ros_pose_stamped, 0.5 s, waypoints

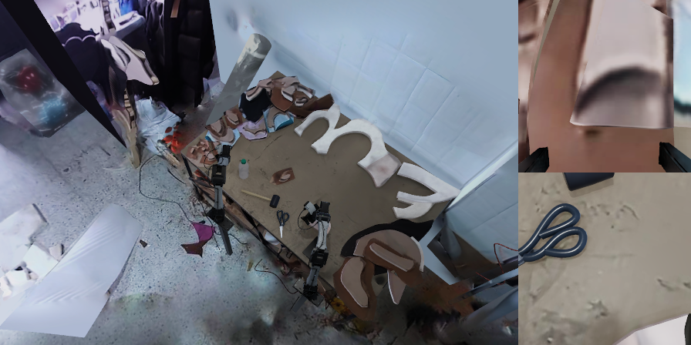R 369 -85 197, 2 65 -76, 100 -4 -1, 98. L 392 749 24, 24 63 -74, 94 -33 2, 59. Camera -509 -392 2525, 35 29 -89, 64 -77 0
right_pose: {position: {x: 0.3691, y: -0.0854, z: 0.1974}, orientation: {x: -0.676, y: -0.649, z: -0.250, w: 0.244}}
right_gripper: {position: 0.0976}
left_pose: {position: {x: 0.3916, y: 0.7494, z: 0.0243}, orientation: {x: -0.760, y: -0.542, z: -0.299, w: 0.199}}
left_gripper: {position: 0.0587}

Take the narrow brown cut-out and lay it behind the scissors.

right_pose: {position: {x: 0.3691, y: -0.0854, z: 0.1974}, orientation: {x: -0.677, y: -0.649, z: -0.249, w: 0.244}}
right_gripper: {position: 0.0982}
left_pose: {position: {x: 0.4238, y: 0.7452, z: 0.1725}, orientation: {x: -0.790, y: -0.492, z: -0.317, w: 0.181}}
left_gripper: {position: 0.0545}
